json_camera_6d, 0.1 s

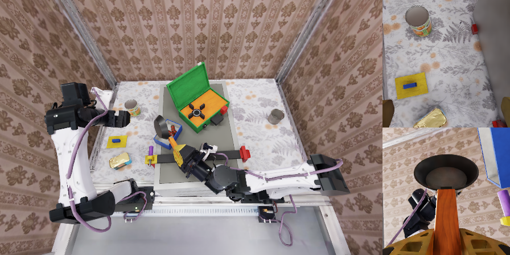R -49 80 569, -77 -59 25, -22 62 76, 19. L -309 -45 661, 11 -9 99, 99 10 -10, 93. Camera 845, -3 -50 -87
{"right": {"position": [-0.049, 0.080, 0.569], "rotation": [0.603, -0.522, 0.604, -0.224, 0.615, 0.756], "gripper": 0.019}, "left": {"position": [-0.309, -0.045, 0.661], "rotation": [0.092, -0.991, -0.098, 0.990, 0.102, -0.099], "gripper": 0.093}}

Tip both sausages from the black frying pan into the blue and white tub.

{"right": {"position": [-0.046, 0.082, 0.569], "rotation": [0.569, -0.533, 0.626, -0.238, 0.622, 0.746], "gripper": 0.000}, "left": {"position": [-0.309, -0.044, 0.661], "rotation": [0.092, -0.991, -0.097, 0.990, 0.102, -0.100], "gripper": 0.093}}
